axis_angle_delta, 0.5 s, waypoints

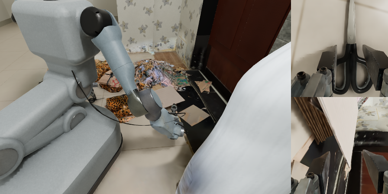R 368 -470 104, 95 24 -22, 22 5 98, 43. L 289 203 18, 13 -27 -95, -70 -71 11, 31. Camera -519 -644 869, 72 33 -61, 42 -91 0

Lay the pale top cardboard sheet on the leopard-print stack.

right position: 3.0 0.5 -1.6; rotation: 0.20 -0.96 0.19 4.0; gripper: 3.5
left position: 0.2 0.1 4.0; rotation: -0.08 -0.34 -0.93 0.6; gripper: 3.2
